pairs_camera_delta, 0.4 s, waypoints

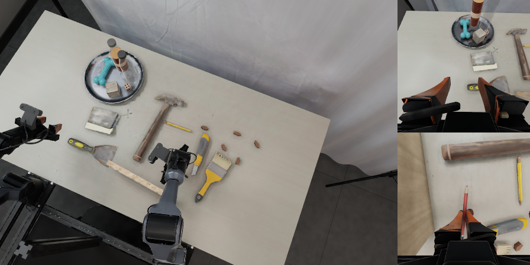R -101 128 1199, -17 19 97, 53 -81 26, 6. L -540 -33 1139, 24 -29 93, 92 38 -12, 60. Camera 1242, 0 -29 -96

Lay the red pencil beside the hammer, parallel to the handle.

R: position x=-20 y=-33 z=-12 rotation rx=-2.6 ry=+3.4 rz=+10.8 grip=-6 | L: grip=+1
